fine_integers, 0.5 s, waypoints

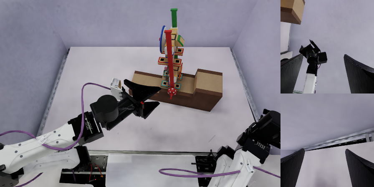R 139 -504 172, 29 -90 -32, -70 3 -71, 78. L 178 -8 328, 68 -72 -10, 15 0 99, 79. Camera -110 32 836, 51 2 -86, 1 -100 -2
13852,-50427,17194,11653,-20695,16703,7772,17775,-805,32799,15401,7080,4875,7885

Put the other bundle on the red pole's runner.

13853,-50428,17202,11653,-20695,16703,7886,17708,-471,29584,16525,7065,5038,7862
